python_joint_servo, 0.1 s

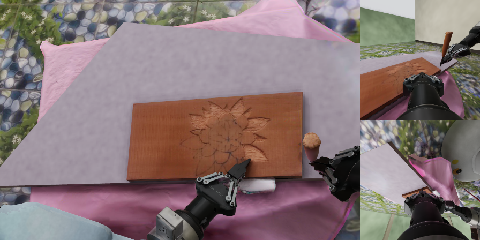R joints 15 -5 -87 123 -128 9 12, 324 -244 60, 43 50 -75, -77 64 -1, 3. L joints -3 -66 98 -113 -62 -18 -61, 351 -123 45, 67 -62 -41, -68 -74 0, 0. Camera 115 -209 875, 38 24 -90, -6 -96 -28
right.servo_j([0.258, -0.082, -1.525, 2.142, -2.238, 0.164, 0.203])
right.gripper.move(0.003)
left.servo_j([-0.059, -1.143, 1.715, -1.978, -1.089, -0.314, -1.062])
left.gripper.move(0.000)

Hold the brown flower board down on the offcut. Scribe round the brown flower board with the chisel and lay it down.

right.servo_j([0.300, -0.046, -1.482, 2.066, -2.148, 0.186, 0.264])
right.gripper.move(0.000)
left.servo_j([-0.059, -1.143, 1.714, -1.978, -1.089, -0.313, -1.063])
